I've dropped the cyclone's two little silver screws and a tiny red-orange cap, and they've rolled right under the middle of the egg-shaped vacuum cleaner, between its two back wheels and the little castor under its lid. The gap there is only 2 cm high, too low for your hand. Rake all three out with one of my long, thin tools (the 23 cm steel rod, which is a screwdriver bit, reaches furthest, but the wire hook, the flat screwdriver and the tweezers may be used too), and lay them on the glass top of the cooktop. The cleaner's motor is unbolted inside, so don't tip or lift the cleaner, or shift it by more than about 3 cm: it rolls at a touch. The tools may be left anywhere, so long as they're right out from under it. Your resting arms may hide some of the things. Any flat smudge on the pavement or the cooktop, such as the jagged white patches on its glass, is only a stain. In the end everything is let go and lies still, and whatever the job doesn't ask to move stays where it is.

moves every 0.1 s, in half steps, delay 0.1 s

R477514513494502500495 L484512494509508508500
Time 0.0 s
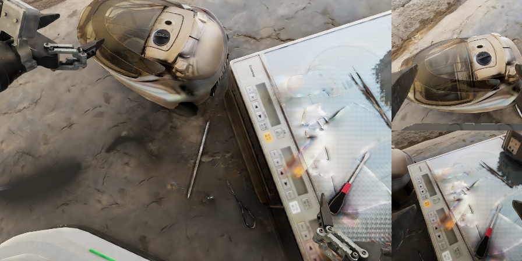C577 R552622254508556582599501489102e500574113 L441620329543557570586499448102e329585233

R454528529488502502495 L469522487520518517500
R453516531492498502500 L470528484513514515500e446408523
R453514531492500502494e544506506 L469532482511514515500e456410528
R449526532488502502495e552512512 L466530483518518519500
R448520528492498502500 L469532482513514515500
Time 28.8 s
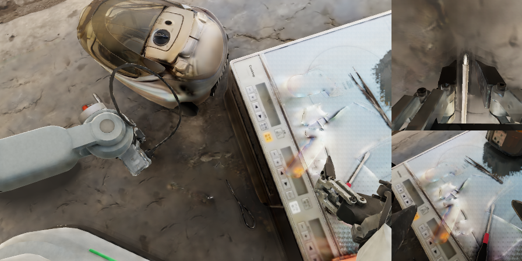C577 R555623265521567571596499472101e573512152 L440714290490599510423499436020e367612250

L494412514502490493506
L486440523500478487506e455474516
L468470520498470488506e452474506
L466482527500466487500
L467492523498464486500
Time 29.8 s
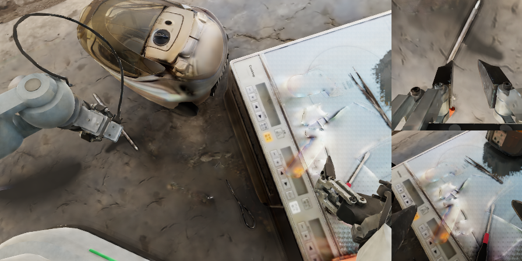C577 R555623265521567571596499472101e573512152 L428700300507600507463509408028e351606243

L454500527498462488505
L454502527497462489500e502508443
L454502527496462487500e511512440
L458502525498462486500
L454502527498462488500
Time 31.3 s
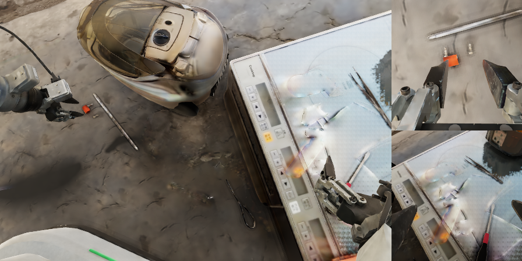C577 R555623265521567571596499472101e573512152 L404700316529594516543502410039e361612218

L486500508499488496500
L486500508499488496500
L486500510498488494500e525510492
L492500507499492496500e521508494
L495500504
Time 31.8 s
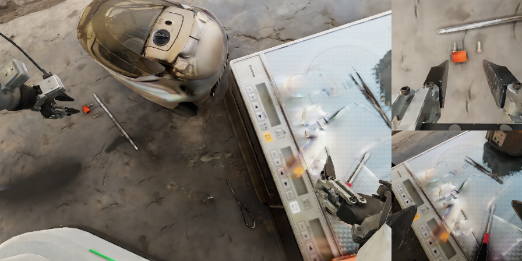C577 R555623265521567571596499472101e573512152 L401700318531593518551500414039e364613217

L499498502
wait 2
Le474488504
Le447476512
L493502496e434468516
L498504494e433464520
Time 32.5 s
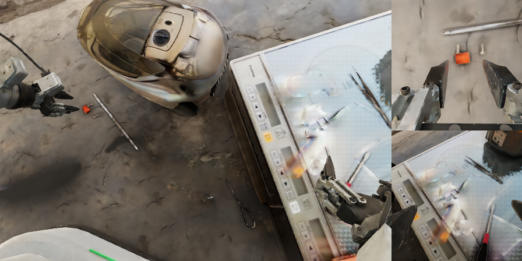C577 R555623265521567571596499472101e573512152 L401699319531593519553500415039e358610219

L498502494e430460525
L496502495e426454531
L496504493e426450537
L496504493e427446543
L495504491e429444547
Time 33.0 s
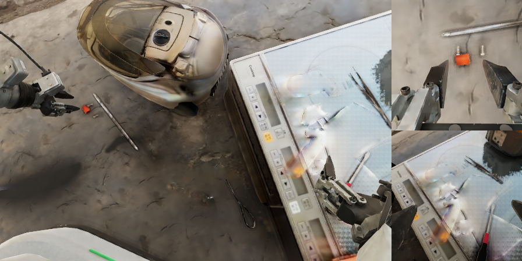C577 R555623265521567571596499472101e573512152 L401699320532593519552500415039e347603224

L493504492e432440550
L493504492e437438555
L492504494e442438557
L493502496e448436562
L491502497e451434565
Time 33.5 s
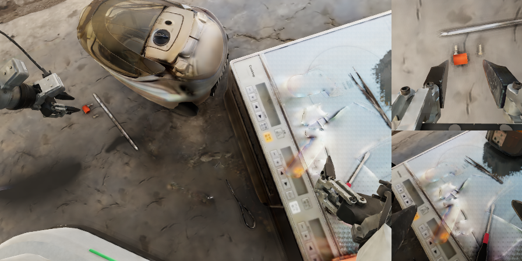C577 R555623265521567571596499472101e573512152 L402700319532593519552500414039e335593234

L490504495e456432568
L490504495e462432568
L486504496e467432571
L484502496e472430571
L483502499e478430573
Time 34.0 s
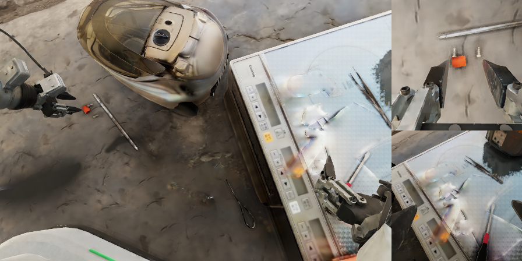C577 R555623265521567571596499472101e573512152 L403699319532593518551499414039e328581248

L483502499e483430576
L481504499e490432576
L479504498e494432575
L477502501501494504500
L475502501501494504500
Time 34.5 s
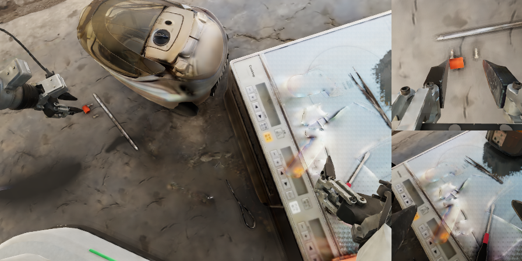C577 R555623265521567571596499472101e573512152 L403700318532593518551500414039e326571259

L485500498e498470528
L490500501e499476525
L490500501
L495502497
hold
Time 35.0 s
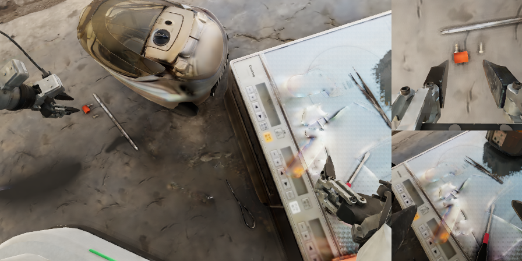C577 R555623265521567571596499472101e573512152 L401700318531593519552500415039e326568263

hold
hold
hold
hold
hold
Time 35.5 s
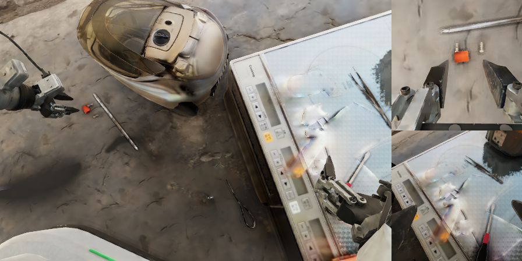C577 R555623265521567571596499472101e573512152 L401700318530593519553500415039e326568263

L501526504497492503500
L504552507495484506500
L506564506495484506494
L502560508495484506494
L496548507497490503500
L497536503
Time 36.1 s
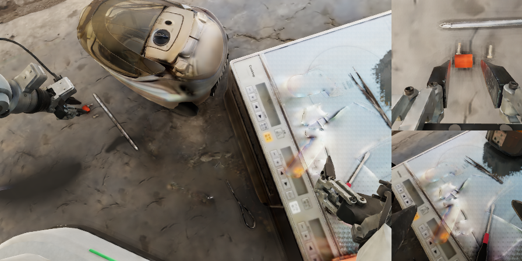C577 R555623265521567571596499472101e573512152 L402711320525595519562500421034e331578263

L493522504e510504514
L498516501e507500515
L498508501501500502467
L496504499501500502467
L499502498500500500478
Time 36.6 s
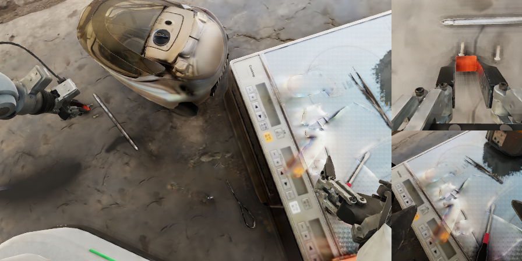C577 R555623265521567571596499472101e573512152 L401715321524595520562500422021e334580265

L501502498500500500480
L501502498498500501480
L501502498498500501480
L501488498
L499478498
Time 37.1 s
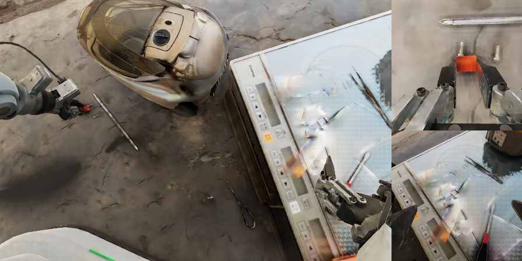C577 R555623265521567571596499472101e573512152 L402715320524595519562500422021e333579265

L493434496
L489398491
L494424495
L507472496e492476507
L504500493e500494506
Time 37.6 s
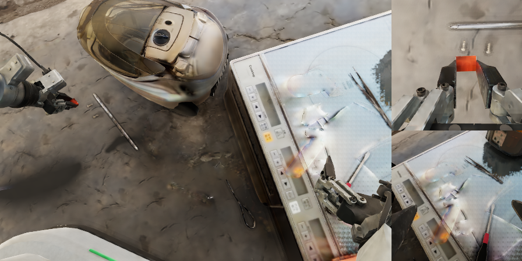C577 R555623265521567571596499472101e573512152 L400701320524595519563500422021e327569265

hold
hold
hold
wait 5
L530476482505504494490
L562452464507508489490
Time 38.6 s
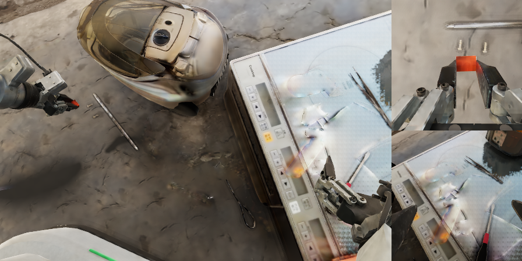C577 R555623265521567571596499472101e573512152 L401700319524595520562500422021e327568265

L586438447506512486490
L586436447506512486490
L583436450506512486490
L585438449506512486490
L589438454508512485490
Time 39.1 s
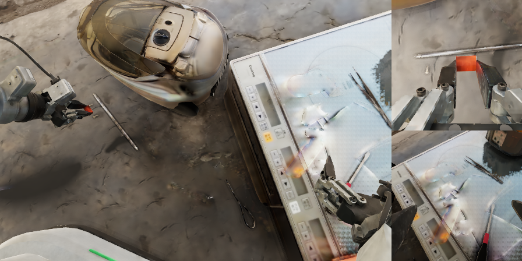C577 R555623265521567571596499472101e573512152 L419686309536590523555500417021e324563264

L590440458508512485490
L581450465507510488490e507506510
L577458470505508488490e510512512
L570462477505508488490
L570466483503508491490
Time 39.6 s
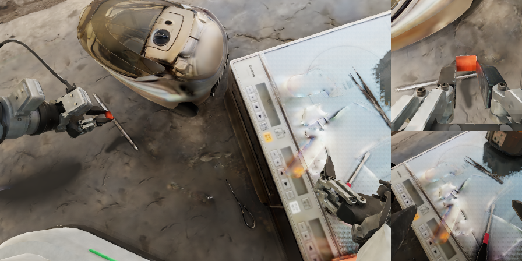C577 R555623265521567571596499472101e573512152 L437673301547585526548500412021e326565265

L571468485504506493490
L570466489504506493490
L572470489501504496490
L574472494501504498490
L576470496e540534534
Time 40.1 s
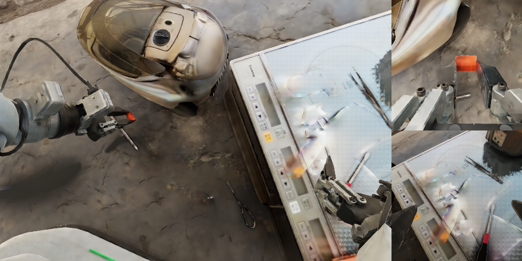C577 R555623265521567571596499472101e573512152 L453667298551582525544500410021e331573267

L573472501e544528541
L576476502501504498490
L576478502501506498490
L569484508
L572484511499502498490e558520547
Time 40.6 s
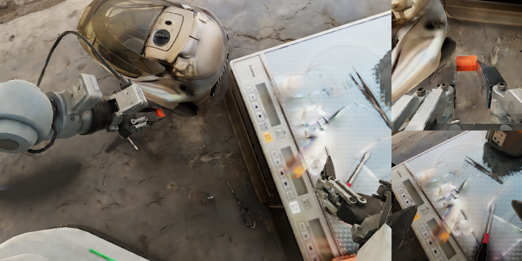C577 R555623265521567571596499472101e573512152 L471661299553581524541501409021e342582275

L571484512e559508555
L570484516504504499490
L574488511
L571488512499504498490
L568490517e563494550
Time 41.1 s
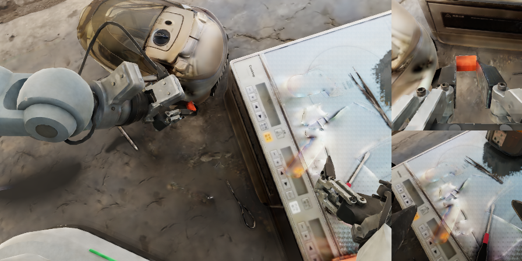C577 R555623265521567571596499472101e573512152 L489657301554581523540500408021e357587285

L569492521
L570492518502504499490
L569498521e567490540
L568502525502502499490
L569500527502502499490
